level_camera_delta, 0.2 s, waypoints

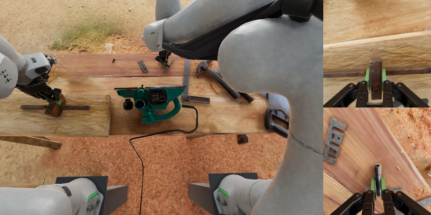R 31 676 563, 0 100 0, 58 0 82, 13. L -419 584 284, 0 100 0, 99 0 -12, 25. Camera 694, 2 91 40, 100 -2 0

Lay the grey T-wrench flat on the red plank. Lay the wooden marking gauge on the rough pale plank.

R500501499500500500487 L499499503500500500475
